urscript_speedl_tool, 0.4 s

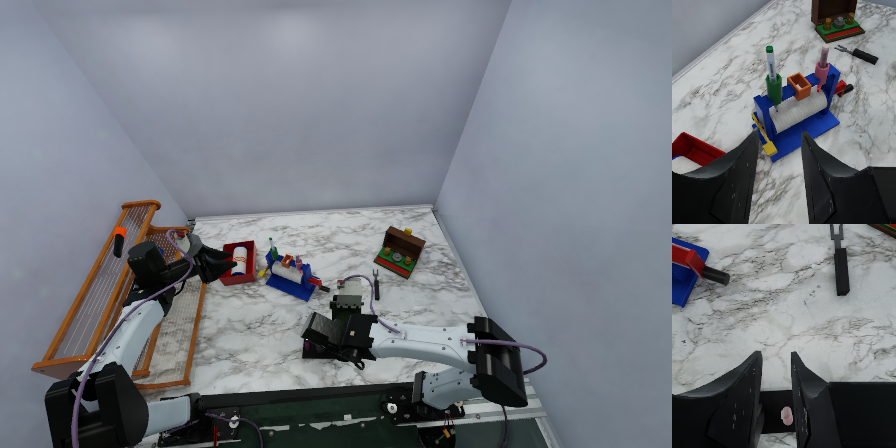R 20 738 335, 7 50 86, 100 -4 -7, 24. L -319 631 448, 81 10 58, 58 1 -81, 33. Camera 879, -1 74 68, 100 2 0

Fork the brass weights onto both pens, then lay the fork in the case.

speedl(in_tool([-0.015, 0.097, 0.106, -0.01, 0.06, 0.00]), a=5) # right
rq_move(185) # right
speedl(in_tool([-0.001, -0.001, 0.001, 0.05, -0.01, 0.03]), a=5) # left
rq_move(153) # left
